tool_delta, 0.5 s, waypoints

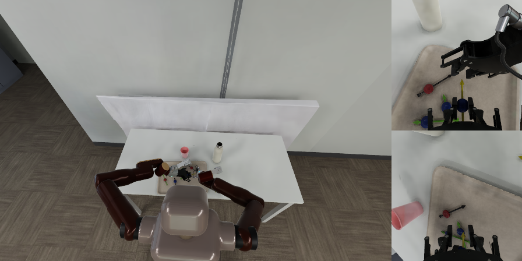R 25 1158 550, -16 85 51, 25 53 -81, 28. L -35 1167 536, 66 72 19, 29 -1 -96, 20. Camera 1232, 1 77 63, 100 -1 0

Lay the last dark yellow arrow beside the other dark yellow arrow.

R490499510500500500501 L515499499500500500488
